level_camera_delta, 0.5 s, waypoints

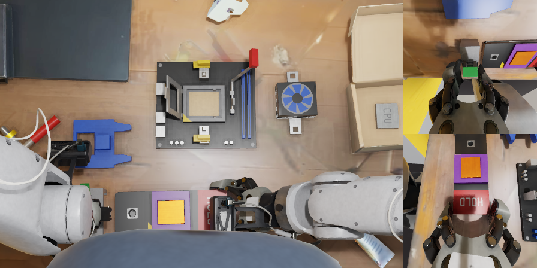R 28 1017 20, -77 64 -2, -2 0 100, 88. L -197 967 14, 0 100 2, 100 0 2, 33. Camera 1036, 0 99 16, 100 0 0

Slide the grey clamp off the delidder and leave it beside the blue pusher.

R500500500500500500459 L486504500500499500515
